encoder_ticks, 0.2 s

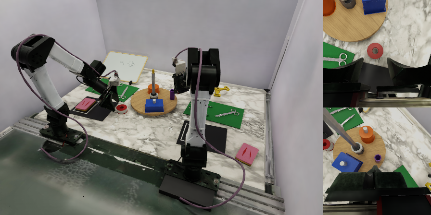R joints 17 101 59 3 -32 -23, 409 -100 106, 48 70 -53, 82 -57 0, 0. L joints -7 83 35 -16 45 57, 259 177 46, 22 -73 -64, -96 -29 -1, 81. Camera -473 -370 673, 75 29 -59, 37 -93 0
2240,3200,2725,2088,1688,1790,0,1969,2991,2446,1862,2558,2692,81

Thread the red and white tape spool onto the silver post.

2240,3200,2724,2087,1688,1790,0,1963,2998,2438,1896,2548,2670,82
